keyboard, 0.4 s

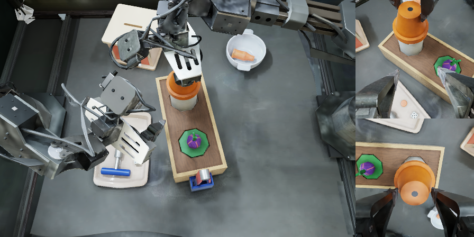R -5 479 300, -2 100 1, -24 -1 97, 50. L -77 489 202, 52 62 58, 75 -2 -66, 57. Camera 696, -3 93 37, 100 4 0

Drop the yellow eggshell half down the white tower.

R> f16 w1 k1 j1 x21
